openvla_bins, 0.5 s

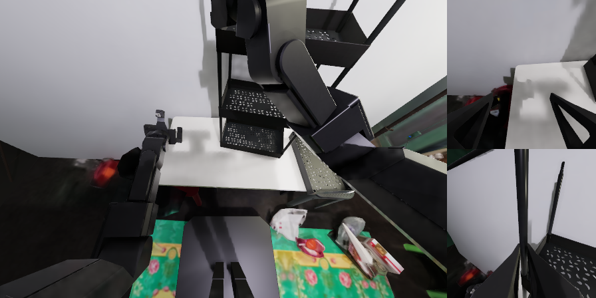R -9 -310 266, -42 -78 47, 91 -37 21, 11. L -252 -93 638, -10 -48 87, 99 6 15, 99. Base. Camera 685, 0 -50 -87

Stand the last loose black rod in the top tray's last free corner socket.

127 129 129 128 128 127 66 128 128 128 128 128 128 252 128 128 128
